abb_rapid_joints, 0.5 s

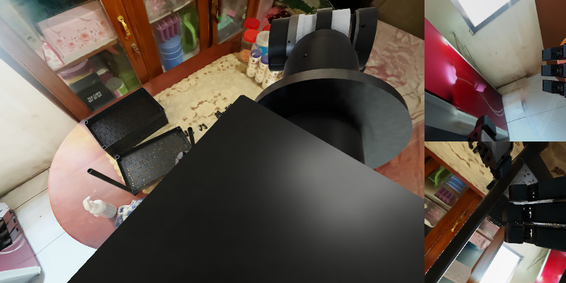R joints 70 -51 -115 -96 53 18 -137, 300 -272 101, 89 -45 0, -45 -89 -2, 11, tips -111 -70 127, -95 -93 120, -65 -103 118, -43 -121 111. L joints -99 -65 -132 82 -52 -105 -22, 606 417 183, 78 53 -33, 52 -84 -14, 114, tips -111 42 144, -162 175 129, -136 197 129, -108 214 122. Torso joints 80. Base. Head -52 62. Camera 19 -49 875, 29 -37 -89, -79 -62 0
T_ROB_R: MoveAbsJ [70.2,-51.2,-115.5,-95.9,53.1,17.7,-136.7], vmax, fine, tool0;
T_ROB_R: g_MoveTo 11.5;
T_ROB_R: Set_thumb [-110.9,-69.9,127.1];
T_ROB_R: Set_index [-95.0,-93.4,119.9];
T_ROB_R: Set_middle [-64.9,-103.1,118.0];
T_ROB_R: Set_ring [-42.7,-121.3,111.5];
T_ROB_L: MoveAbsJ [-98.7,-64.6,-132.0,82.1,-52.4,-104.6,-21.9], vmax, fine, tool0;
T_ROB_L: g_MoveTo 114.0;
T_ROB_L: Set_thumb [-111.4,41.5,144.1];
T_ROB_L: Set_index [-161.5,175.0,129.5];
T_ROB_L: Set_middle [-135.9,196.8,129.5];
T_ROB_L: Set_ring [-108.4,214.4,121.7];
Set_torso [80.2];
Set_base [0.0,0.0,0.0];
Set_head [-52.2,62.0];

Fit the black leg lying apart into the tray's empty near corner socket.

T_ROB_R: MoveAbsJ [69.8,-51.6,-115.5,-95.7,52.8,17.5,-136.7], vmax, fine, tool0;
T_ROB_R: g_MoveTo 27.2;
T_ROB_R: Set_thumb [-110.9,-67.9,128.8];
T_ROB_R: Set_index [-100.7,-101.4,127.9];
T_ROB_R: Set_middle [-75.1,-117.5,126.5];
T_ROB_R: Set_ring [-52.3,-135.8,119.5];
T_ROB_L: Set_thumb [-111.5,41.4,144.1];
T_ROB_L: Set_middle [-136.1,197.0,129.3];
T_ROB_L: Set_ring [-108.6,214.6,121.6];
